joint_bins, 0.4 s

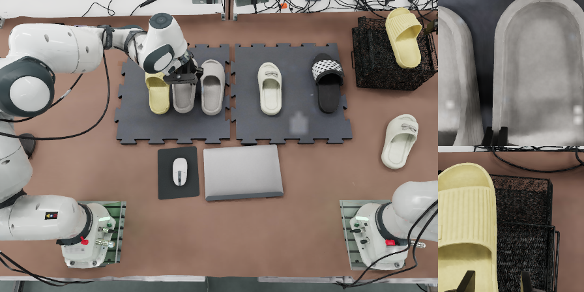R joints -20 17 1 -112 24 152 -39, 671 -756 237, 44 5 -90, 1 -100 -5, 45. L joints 2 41 -35 -103 25 142 136, 571 155 79, 3 -15 -99, 6 99 -14, 8. Camera -44 24 1036, 32 2 -95, 0 -100 -2

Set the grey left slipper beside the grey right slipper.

130 145 129 136 131 137 126 130 127 132 130 128 131 131 125 0
